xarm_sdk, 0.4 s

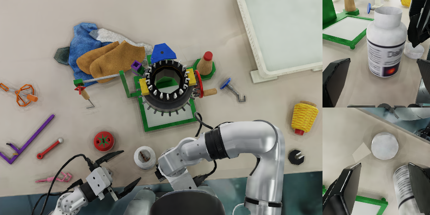R 163 11 59, 1 0 -100, -47 88 -1, 55. L 171 122 55, 52 -83 -21, -85 -53 0, 80. Camera 90 39 927, 26 -1 -96, -4 -100 0
right.set_servo_cartesian([163.2, 10.6, 59.4, -179.5, 0.4, -152.2])
right.set_gripper_position(568)
left.set_servo_cartesian([170.6, 121.6, 55.3, 179.4, -77.8, -57.2])
left.set_gripper_position(836)

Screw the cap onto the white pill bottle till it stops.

right.set_servo_cartesian([157.3, 6.9, 47.4, -179.9, 0.0, -149.0])
right.set_gripper_position(581)
left.set_servo_cartesian([170.8, 121.6, 55.4, 179.5, -77.8, -57.4])
left.set_gripper_position(850)
